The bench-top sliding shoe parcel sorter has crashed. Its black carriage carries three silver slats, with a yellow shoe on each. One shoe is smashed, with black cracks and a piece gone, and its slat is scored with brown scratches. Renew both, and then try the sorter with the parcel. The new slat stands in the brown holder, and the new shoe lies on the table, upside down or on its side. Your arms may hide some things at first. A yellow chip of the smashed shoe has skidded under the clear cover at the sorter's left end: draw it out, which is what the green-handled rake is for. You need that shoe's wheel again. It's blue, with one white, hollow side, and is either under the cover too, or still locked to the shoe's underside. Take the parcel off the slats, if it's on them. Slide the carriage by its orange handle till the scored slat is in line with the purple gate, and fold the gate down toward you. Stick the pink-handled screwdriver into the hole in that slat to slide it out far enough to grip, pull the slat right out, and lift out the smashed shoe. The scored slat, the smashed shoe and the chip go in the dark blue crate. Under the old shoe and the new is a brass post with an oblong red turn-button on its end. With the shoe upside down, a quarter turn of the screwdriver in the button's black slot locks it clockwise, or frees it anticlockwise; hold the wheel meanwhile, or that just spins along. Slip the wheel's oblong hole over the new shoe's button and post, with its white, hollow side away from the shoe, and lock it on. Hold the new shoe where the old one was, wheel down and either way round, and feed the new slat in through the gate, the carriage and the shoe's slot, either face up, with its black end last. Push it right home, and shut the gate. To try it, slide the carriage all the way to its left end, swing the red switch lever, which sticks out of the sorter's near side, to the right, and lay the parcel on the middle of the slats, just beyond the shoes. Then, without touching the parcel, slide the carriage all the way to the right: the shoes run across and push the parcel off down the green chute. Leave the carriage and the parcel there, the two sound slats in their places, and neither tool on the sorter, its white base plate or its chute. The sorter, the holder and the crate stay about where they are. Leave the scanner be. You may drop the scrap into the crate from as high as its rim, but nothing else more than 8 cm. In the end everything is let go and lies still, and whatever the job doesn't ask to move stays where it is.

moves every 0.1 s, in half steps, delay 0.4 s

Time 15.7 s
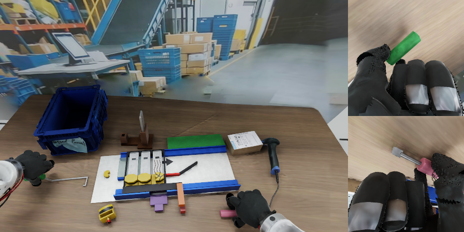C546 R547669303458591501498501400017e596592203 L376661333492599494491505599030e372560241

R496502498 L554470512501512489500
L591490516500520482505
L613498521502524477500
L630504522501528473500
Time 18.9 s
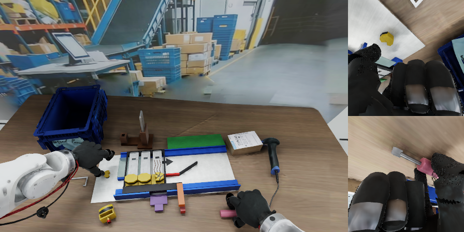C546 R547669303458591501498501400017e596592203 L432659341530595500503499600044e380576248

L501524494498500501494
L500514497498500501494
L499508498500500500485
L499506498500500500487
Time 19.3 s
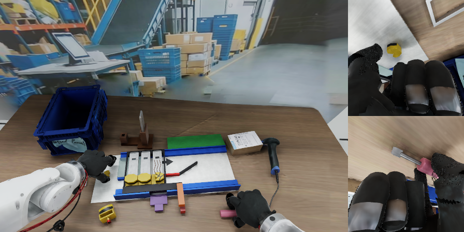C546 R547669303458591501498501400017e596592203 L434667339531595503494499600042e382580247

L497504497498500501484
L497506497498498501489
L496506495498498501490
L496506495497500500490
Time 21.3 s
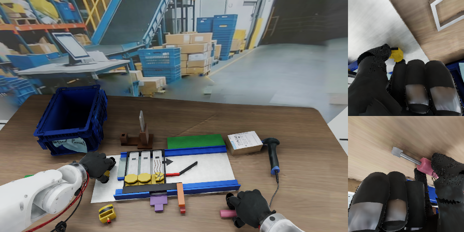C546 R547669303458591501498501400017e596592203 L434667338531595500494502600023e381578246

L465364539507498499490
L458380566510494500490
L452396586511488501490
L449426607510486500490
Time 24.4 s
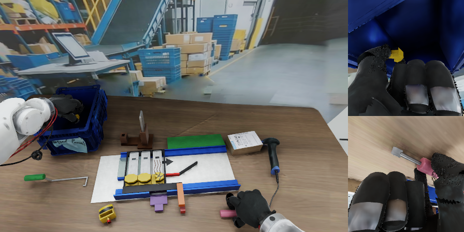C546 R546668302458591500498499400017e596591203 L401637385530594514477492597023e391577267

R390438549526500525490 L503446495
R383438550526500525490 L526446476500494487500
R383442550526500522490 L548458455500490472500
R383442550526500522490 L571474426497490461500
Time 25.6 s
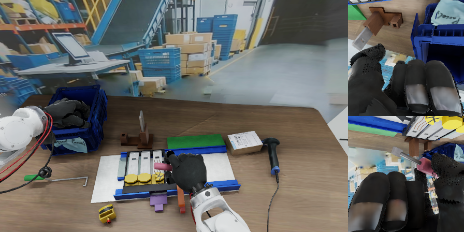C546 R485629329425553540486546412017e563612217 L429617357573564523460513591035e376571242

R460482518508500506490 L571490423495492465500e500506459
R484492508 L548496448495494475500
R495494504 L532498466496496485500
R498496501 L514500483498498494500
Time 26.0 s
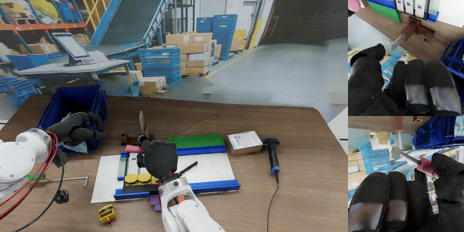C546 R470622335420540545481554418017e551615224 L444612342586543528459526588035e374568233

R498496501 L506502492
R498496501
hold
hold
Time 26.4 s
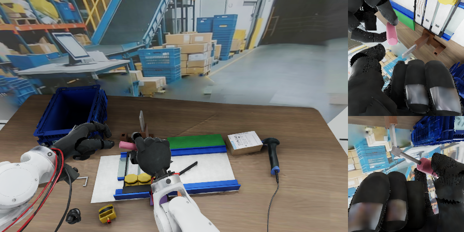C546 R468621336419539545481554418017e548615226 L451611334590532530460533586035e374569229

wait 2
L523514502511506501500
L546528506523512502500
L549532506518510500496
L538524508516508500500
L521510506509504498481
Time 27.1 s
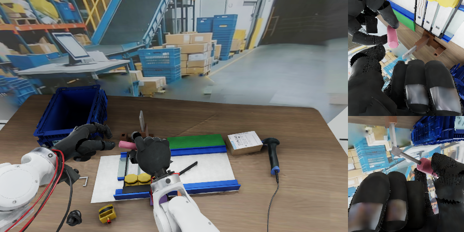C546 R468621336419538545481555419017e548615226 L453612334590533529461528588035e375571229

L505504503502500499483
L500500503500500500480
L500500500500500500484
L500500500500500500485
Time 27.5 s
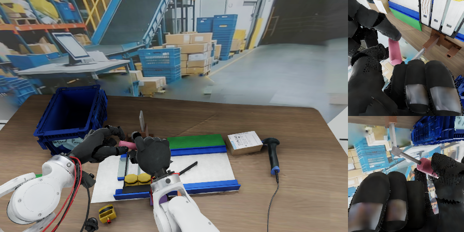C546 R467621336419538545481555419017e548615226 L461617335591530527467518593020e379580230

L500500500500500500485
hold
hold
R506502501500500500514
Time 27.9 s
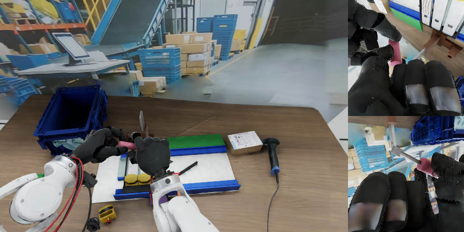C546 R467621336419538545481555419017e549615226 L461616335591530527467518593018e380580230

R510504502
R514506501500500500515
R512508498500500500507
R529490481500500500506
R546472465498500501505
R565490475491492495505
R576518492481484487500
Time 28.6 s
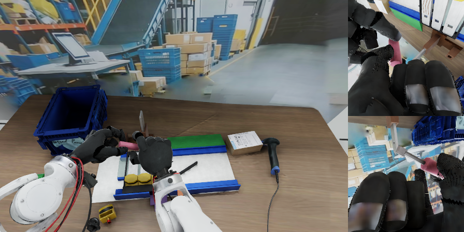C546 R470620336419538546480555419030e552615224 L461617335591530527467518593017e380580230

R605546514475480479500 L509506508503510513490
R618560524470474476500 L518512516508522525490
R618558530471476475500 L527516527512532537490
R608552530475478476500 L534518532516538544490
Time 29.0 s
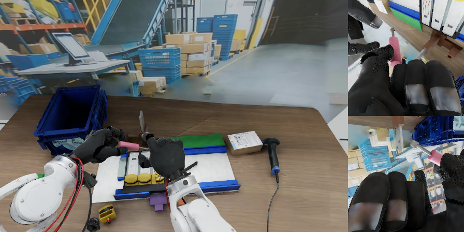C546 R481620333419544537488550414035e561614222 L461617335591530527467518593017e380580231

R575540521482486484500 L536514535516540544490
R551526518488492489500 L538514536516540544490
R519512505495494494500 L538514536517540546490
R510504502 L538514536517540546490
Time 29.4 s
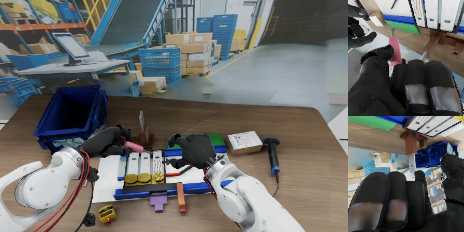C546 R503632336422562510512529405035e577610228 L466621339585552510485504599017e381581238

L539514535514540545490
L541516537514540545490
R500504497 L538516533516540544490
R500504497 L535516530514538543490
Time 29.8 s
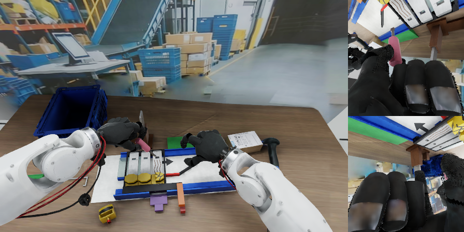C546 R509635339425566504516524404035e582608232 L474626346559581494520493598017e388583254

L528528521510526528490
L523538515506514516490
L509544505501506507490
L507534502
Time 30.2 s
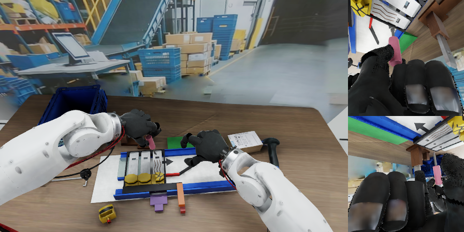C546 R509635339426567504516525404035e582608232 L479630351531595490546494589017e394583265

L500520500
L503512495
L503504497
L503502497
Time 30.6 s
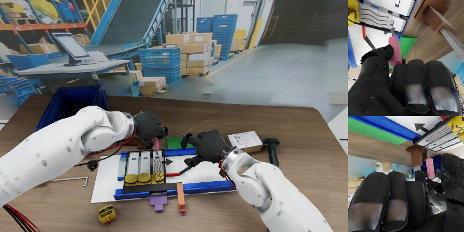C546 R509635339426567504516524404035e582608232 L482637353524597492552495585017e399583270

L503502497
L503502497
L503502497
hold
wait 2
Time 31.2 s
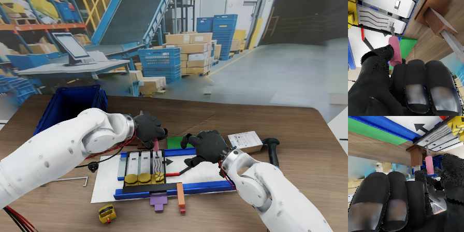C546 R509636339426567504517524404035e582608232 L482638353524597491552495585017e400584270

L500502500498482501490
L498502501498464501490
L505500496499458498490
L505500496497456500490
L506498495497468500490
L509496495499482498490
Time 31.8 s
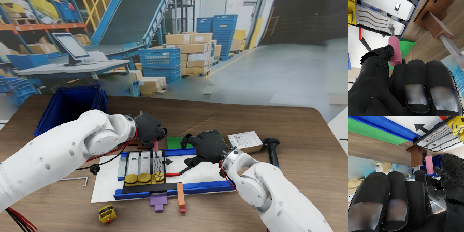C546 R509636339426567504516524404035e582608232 L481639354524597495536496593017e400586269

L503500500500476500490
L503502500500464500490
L507504496500458497490
L509504495500458497490
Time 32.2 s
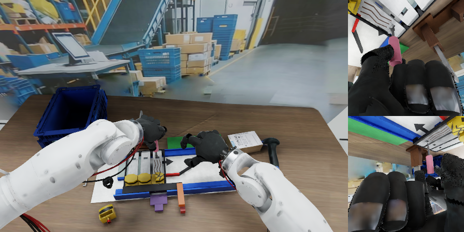C546 R509636339426567504516524404035e582608232 L482639353525597498516497599017e403589267

L506504495499470498490
L507502496499482498490
L502500499500492500490
hold
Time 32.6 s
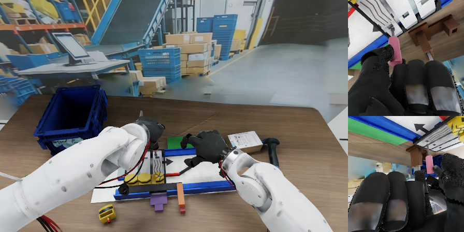C546 R509636339426567504516524404035e582608232 L481639354524597507484497599017e407592268

hold
hold
L500502503
L498504504
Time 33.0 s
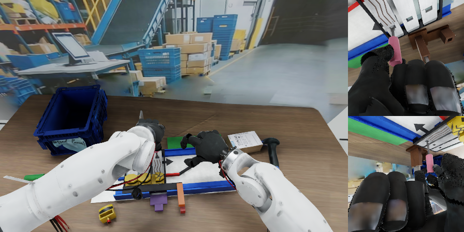C546 R509636339426567504516524404035e582608232 L482639353524597508479497598017e410594268

L500512503
L501520502
L502516499
L502508499
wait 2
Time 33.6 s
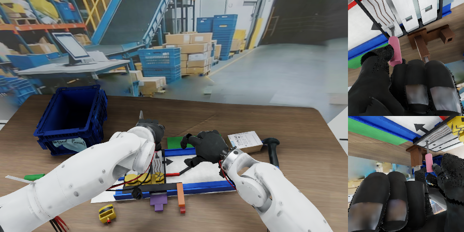C546 R509636339426567504517524404035e582608232 L482641354524597509479496598017e410594268

L502498490
L503496482
L502498467
L500500456
L502504449
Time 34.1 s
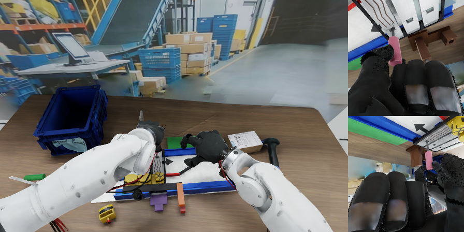C546 R509636339426567504517524404035e582608232 L482642353524597508479497598017e410595267

L504504448
L501504455e494516471
L502502462e499518470
L502504477
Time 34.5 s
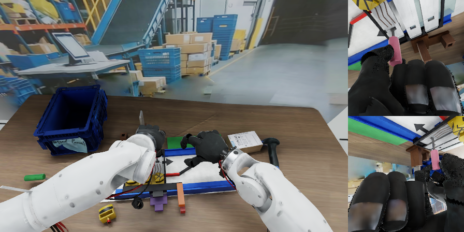C546 R509636339426567504517524404035e582608232 L483641345524597509478497598017e408596264

L502502493
L498476501
L500454503
L483428527502512499490
